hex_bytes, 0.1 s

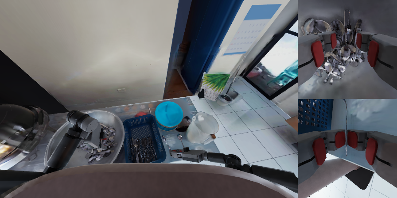R 172 913 186, -64 73 23, 76 59 27, 6. L -341 818 230, 0 100 1, 15 1 -99, 57. Base. Head 0 50. Camera 933, 0 77 63, 100 0 0

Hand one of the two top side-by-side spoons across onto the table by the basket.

803802806800800800F258008008008008008006AC800800800800800
